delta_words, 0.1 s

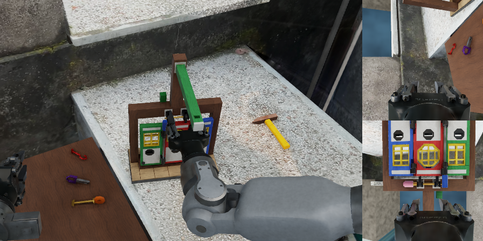R 41 635 686, -19 9 98, -98 0 -19, 43. L -306 684 556, -6 34 94, 2 94 -34, 36. Camera 869, 5 69 72, 100 -7 0

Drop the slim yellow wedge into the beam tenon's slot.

R left 1 away 6 tipaway 0 open 1 L right 0 tipaway 0
